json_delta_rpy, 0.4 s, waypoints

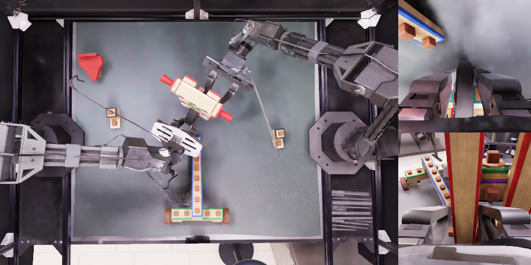R 111 -40 141, -82 51 -27, 53 85 1, 31. L 59 29 59, 45 -24 -86, 47 88 -1, 23. Camera 0 -1 846, 4 -1 -100, -1 -100 1

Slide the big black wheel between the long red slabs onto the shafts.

{"right": {"position": {"x": -1.8, "y": -0.7, "z": -6.7}, "rotation": {"roll": 0.5, "pitch": 0.3, "yaw": 0.3}, "grip": 0.00}, "left": {"rotation": {"roll": 0.3, "pitch": 0.0, "yaw": 0.1}, "grip": 0.00}}
